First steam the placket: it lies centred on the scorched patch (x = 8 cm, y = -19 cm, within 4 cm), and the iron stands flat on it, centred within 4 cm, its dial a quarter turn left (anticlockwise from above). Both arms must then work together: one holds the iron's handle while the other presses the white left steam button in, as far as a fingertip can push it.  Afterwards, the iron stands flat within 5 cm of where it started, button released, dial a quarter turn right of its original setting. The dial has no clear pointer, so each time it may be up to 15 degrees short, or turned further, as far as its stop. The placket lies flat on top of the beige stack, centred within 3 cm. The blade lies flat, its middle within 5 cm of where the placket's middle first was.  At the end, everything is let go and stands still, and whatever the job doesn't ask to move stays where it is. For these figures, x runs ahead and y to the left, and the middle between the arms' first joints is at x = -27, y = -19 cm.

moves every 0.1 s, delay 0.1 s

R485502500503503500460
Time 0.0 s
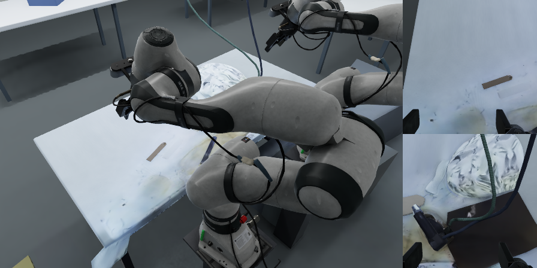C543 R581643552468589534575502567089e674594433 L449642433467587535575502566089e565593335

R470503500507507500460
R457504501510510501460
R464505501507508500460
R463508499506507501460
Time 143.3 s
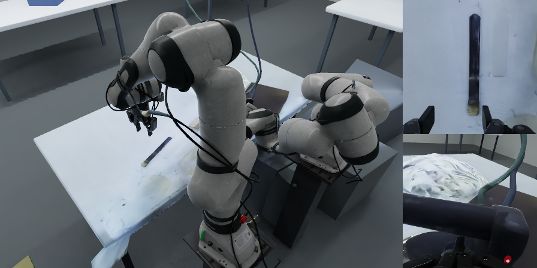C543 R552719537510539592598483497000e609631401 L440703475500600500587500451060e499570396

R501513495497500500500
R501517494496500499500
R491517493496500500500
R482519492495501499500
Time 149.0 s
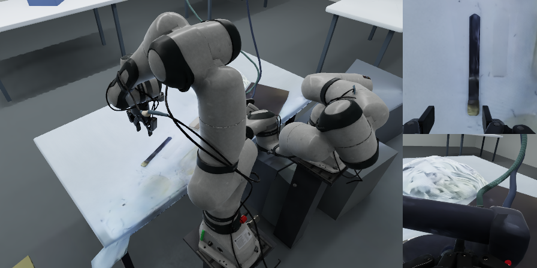C543 R552720539509538592599484497000e609635400 L440703474500600500587500451060e499570396

R474523493493501498500
R476522498493500498500
R480521502494499498500
R489519504494499498500
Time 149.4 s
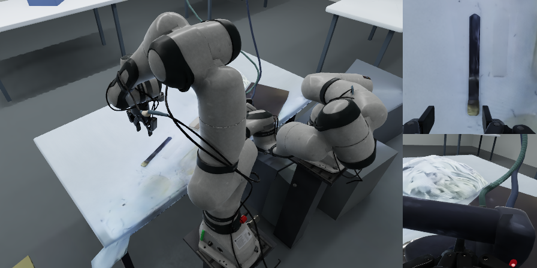C543 R551719539510538592599484495000e608636401 L440703474500600500587500451060e499570396

R496521505494499498500e476497509
R504522505494499498500
R512522502494499498500e485495506
R517523499494500498500
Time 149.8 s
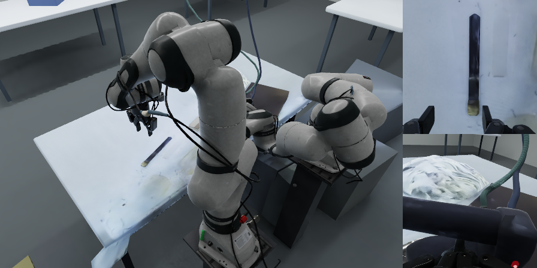C543 R551720540510538592599484496000e608636401 L440703474500600500587500451060e499570396

R521524494494500498500e496492503
R520524493494500498500
R519524488494501497500
R517523484494502496500
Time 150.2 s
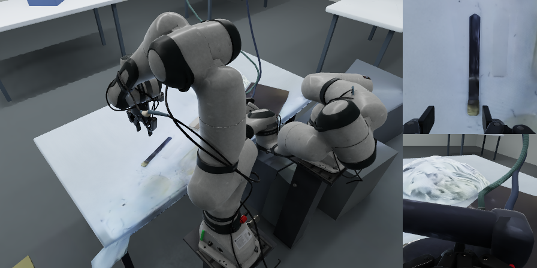C543 R552720540507538592599486498000e608636400 L440703474500600500587500451060e499570396

R515524482494502496500e502488501
R512525481494502496500
R509524480494503496500
R507524479494503496500
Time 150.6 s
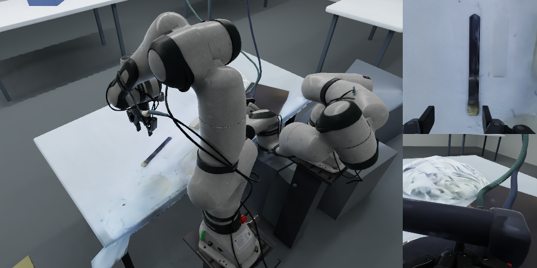C543 R553720540507538592599486499000e610636400 L440703475500600500587500451060e499570396

R504524478494503496500
R504524478494503496500
R504525479494503496500
R504525480494503497500
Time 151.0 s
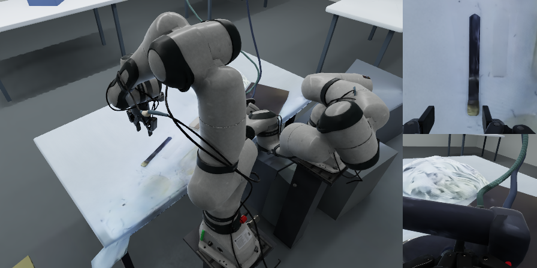C543 R553720539507538592599485498000e610636400 L440703475500600500587500451060e499570396

R504524481494503497500
R500500500500500500500
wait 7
R501506497497501498500
R501514494495502496500
R504517487495502496500
R508519481494502496500
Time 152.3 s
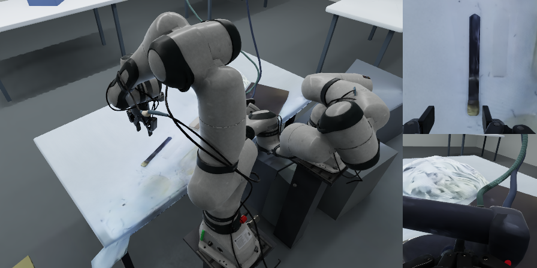C543 R553720539507538592599485498000e610636400 L440703475500600500587500451060e499570396

R500520481494502496500
R493521480494502496500
R487521484494502496500
R480522487494502497500
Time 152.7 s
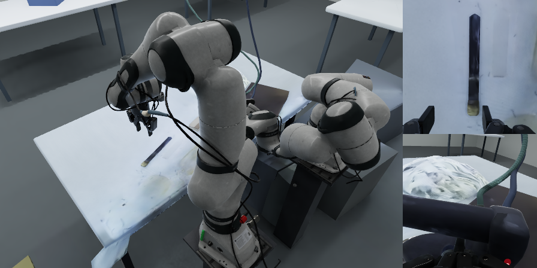C543 R552720538508538592599485498000e611636400 L440703475500600500587500451060e499570396

R478522492494501497500
R476521496494501498500
R479520500494500498500
R483519504494500498500
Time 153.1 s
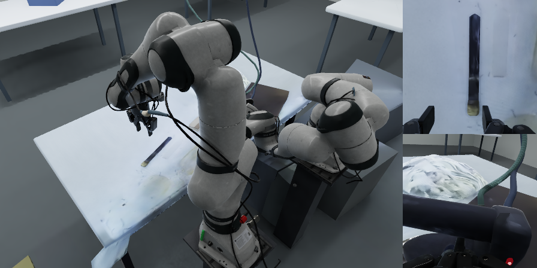C543 R551720539510538592599483496000e610636400 L440703475500600500587500451060e499570396

R491517505495500498500e476498508
R498520507495499498500e476498508
R505521506495500498500
R513521503495500499500
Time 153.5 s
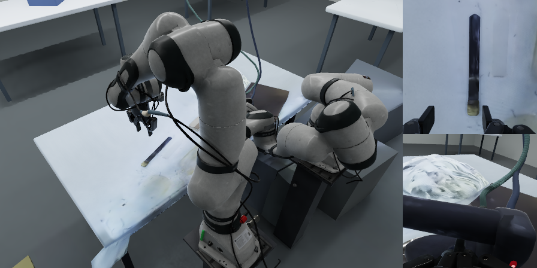C543 R551719539510538592599483497000e609636400 L440703474500600500587500451060e499570396

R517521498495500499500e493493503
R522522494495500498500
R520523488495501498500
R518522482495502497500e507488500
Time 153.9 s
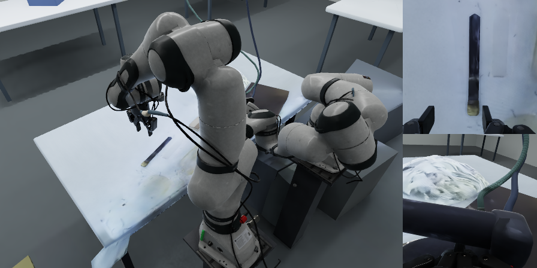C543 R552720540508538592599484498000e609637400 L440703474500600500587500451060e499570396

R512523479495502498500
R506522477495502498500
R499523479494503498500
R492524480494503498500
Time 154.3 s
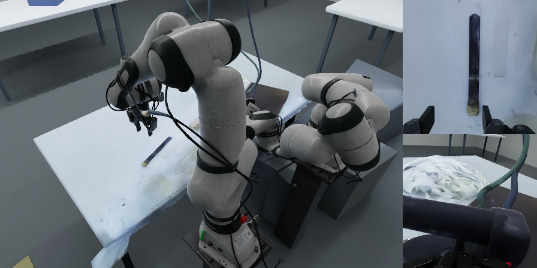C543 R553720539507538592599484499000e611637400 L440703474500600500587500451060e499570396

R486523484494503498500
R480523487494503498500
R477523491494502498500
R475522496494501498500
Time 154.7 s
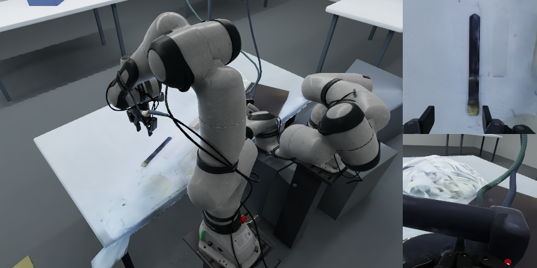C543 R553720538509538592599483497000e611637400 L440703474500600500587500451060e499570396

R478521500494500498500
R482521503494500498500
R491521504495499499500
R500518504495499499500
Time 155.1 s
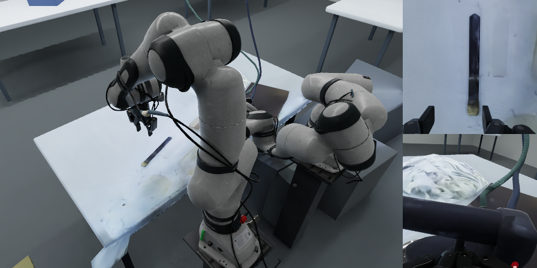C543 R551720540510538592598483496000e608638400 L440703474500600500587500451060e499570396

R508516501495499498500
R516515498495500498500
R521516493495500498500e502488501
R525517490495500498500
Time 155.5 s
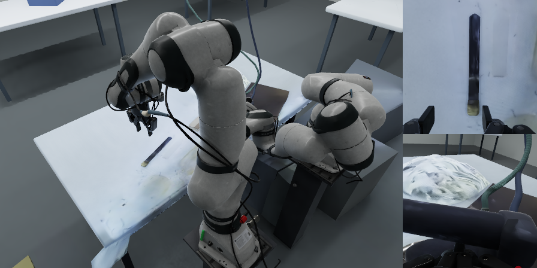C543 R551720541509539592599484497000e608638400 L440703474500600500587500451060e499570396

R522518484495500498500
R518520479495501498500e512486499
R512521477495501498500
R506522476495502498500
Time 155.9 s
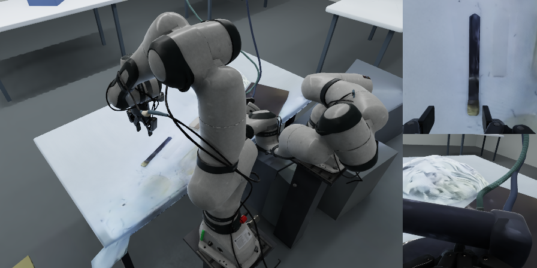C543 R553719540508538592599484498000e610638400 L440703474500600500587500451060e499570396

R499523478494503498500e499491501
R491524479494503498500
R485524483494503498500
R479523487494503498500
